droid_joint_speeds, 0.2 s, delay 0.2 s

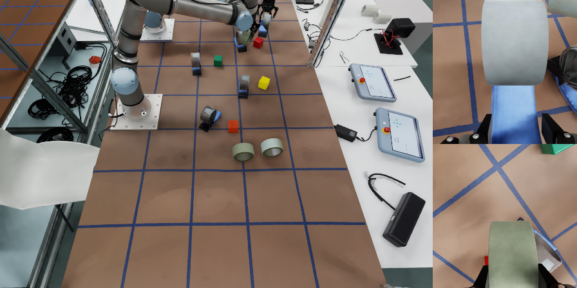R joints 109 -62 83 -123 -72 -214, 610 60 191, 7 36 -93, -82 55 15, 49. L joints -78 -135 -62 -90 61 115, 738 258 122, -17 -52 -84, -98 18 8, 54. Camera 430 -1154 989, -1 50 -86, 100 0 -1

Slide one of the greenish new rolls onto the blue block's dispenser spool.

[0.09, 0.27, -0.42, 0.00, 0.24, -0.33, 0.90, 0.00, 0.00, 0.00, 0.00, 0.00, 0.00, 0.85]
